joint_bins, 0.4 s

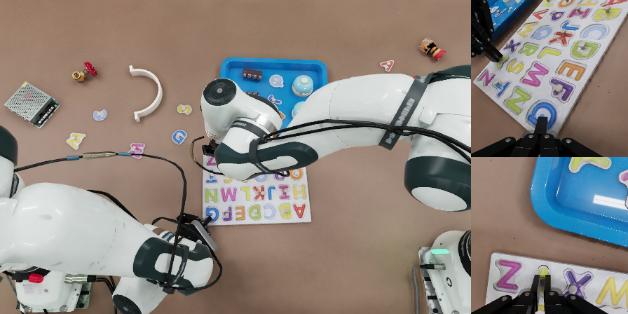R joints 66 41 -2 -99 3 140 49, 281 83 24, 0 0 -100, 23 -97 0, 9. L joints -105 17 10 -154 107 139 -139, 90 133 22, 62 -36 -70, -74 -57 -36, 0. Camera -110 23 1043, 35 3 -93, 1 -100 -3

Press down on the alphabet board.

128 125 128 125 128 128 128 0 128 128 128 128 128 128 128 1
